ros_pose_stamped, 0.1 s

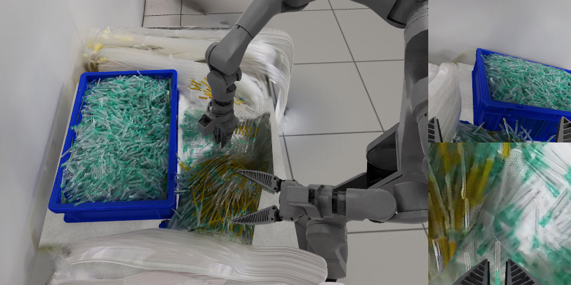R 474 -34 43, 0 -1 -100, 85 -52 1, 17. L 360 257 244, 94 0 -35, 11 -94 31, 119. Camera 328 649 1068, 14 -55 -83, -97 -25 0
right_pose: {position: {x: 0.4741, y: -0.0335, z: 0.0425}, orientation: {x: 0.873, y: 0.488, z: 0.000, w: 0.003}}
right_gripper: {position: 0.0166}
left_pose: {position: {x: 0.3599, y: 0.2569, z: 0.2444}, orientation: {x: 0.809, y: 0.137, z: 0.564, w: 0.096}}
left_gripper: {position: 0.1193}

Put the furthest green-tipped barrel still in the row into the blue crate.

right_pose: {position: {x: 0.4745, y: -0.0330, z: 0.0404}, orientation: {x: 0.873, y: 0.487, z: 0.001, w: 0.003}}
right_gripper: {position: 0.0159}
left_gripper: {position: 0.1192}
